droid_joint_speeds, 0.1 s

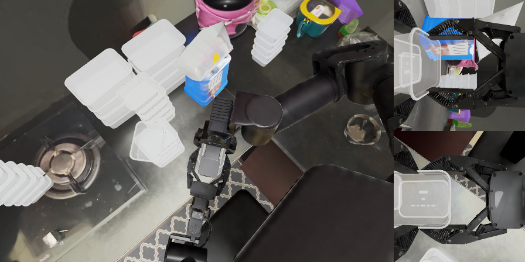R joints -48 -48 81 -128 37 43 85, 306 -131 95, 0 0 -100, 82 57 0, 78. L joints 0 16 -53 -67 7 -40 -5, 304 -126 73, 57 -82 0, -82 -57 0, 87. Camera 181 51 891, 24 -21 -95, -66 -75 0

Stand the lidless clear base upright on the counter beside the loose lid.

[-0.04, -0.20, -0.14, 0.15, -0.21, -0.30, -0.14, 0.35, 0.01, 0.02, 0.00, -0.06, -0.01, 0.03, 0.02, 0.05]
